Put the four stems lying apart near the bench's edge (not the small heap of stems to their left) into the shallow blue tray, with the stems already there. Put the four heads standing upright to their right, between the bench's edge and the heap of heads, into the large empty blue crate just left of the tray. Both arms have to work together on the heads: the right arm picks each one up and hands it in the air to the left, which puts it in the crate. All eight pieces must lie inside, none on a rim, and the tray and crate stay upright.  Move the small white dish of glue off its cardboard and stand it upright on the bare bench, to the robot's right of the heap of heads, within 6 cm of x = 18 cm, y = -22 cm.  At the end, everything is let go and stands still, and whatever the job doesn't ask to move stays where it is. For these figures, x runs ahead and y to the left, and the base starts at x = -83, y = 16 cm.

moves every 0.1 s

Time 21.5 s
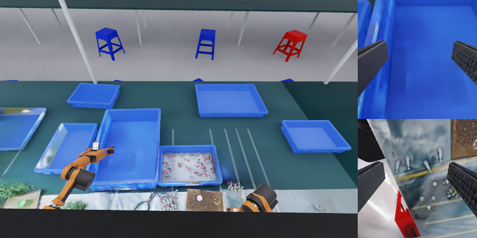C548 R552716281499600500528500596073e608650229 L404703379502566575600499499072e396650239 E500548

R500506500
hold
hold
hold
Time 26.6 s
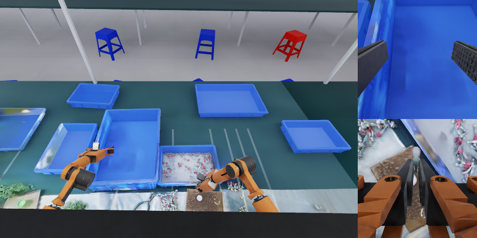C548 R526717332475595520559499581006e590649251 L404703379502566575600499499072e396650239 E500548

R472494554504504507495
R473497551504503507495
R474500549504502506495
R480509536503502504495
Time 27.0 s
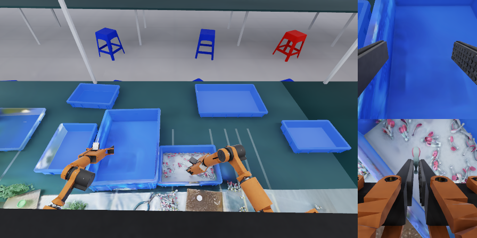C548 R516717353467591526562500578006e582645264 L404703379502566575600499499072e396650239 E500548

R485514525502501502495
R489526514
R491534508501501501495
R494531505
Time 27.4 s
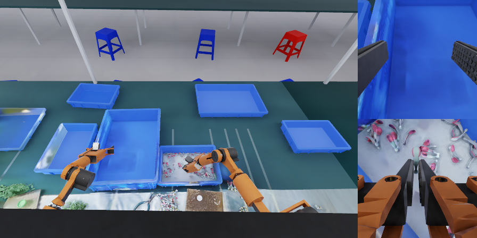C548 R512729359466590528563499577006e577643268 L404703379502566575600499499072e396650239 E500548

R495527503
R496519503
R497512502
R498506501
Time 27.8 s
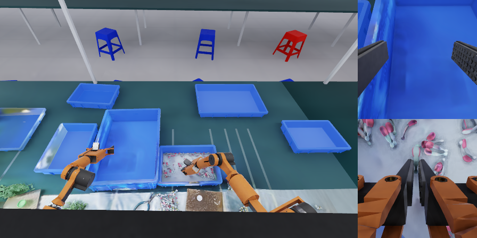C548 R510737360466590528563500577006e575642270 L404703379502566575600499499072e396650239 E500548

hold
hold
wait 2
R500500500500500500521
R500500501500500500521
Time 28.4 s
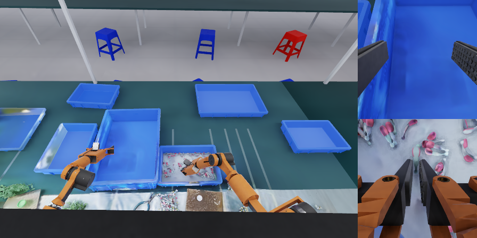C548 R510737360466590528563500577015e575642271 L404703379502566575600499499072e396650239 E500548

R500501500500500500517
hold
hold
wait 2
R501494499
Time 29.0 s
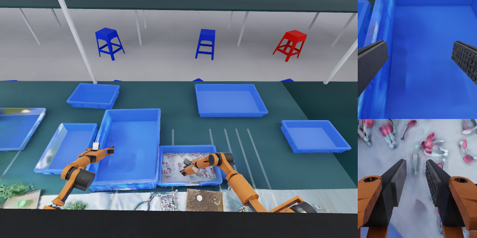C548 R510736360466590528563500577025e575642270 L404703379502566575600499499072e396650239 E500548

R503488498
R508477492499499500500
R512469485
R520469472499497497500
